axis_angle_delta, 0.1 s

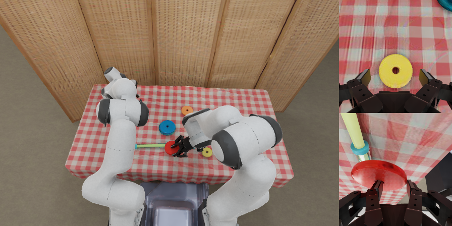R 314 9 83, -9 68 -73, -98 -18 -5, 42. L 690 288 62, 0 -42 -91, -100 -1 0, 85. Camera -182 23 1198, 57 2 -82, 5 -100 1

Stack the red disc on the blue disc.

right position: 5.7 1.3 -0.1; rotation: -0.20 0.95 0.25 0.6; gripper: 2.6
left position: 0.0 0.0 0.0; gripper: 8.5
